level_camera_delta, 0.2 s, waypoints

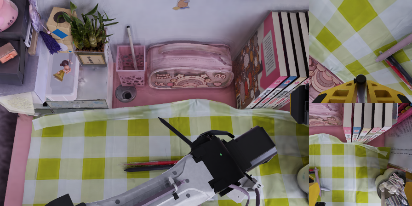R 297 508 218, -4 90 44, 100 3 3, 94. L 113 700 172, 5 93 37, -62 32 -72, 9. Camera 813, 0 92 39, 100 0 0

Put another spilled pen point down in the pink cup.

R500500500 L488472516507481482491
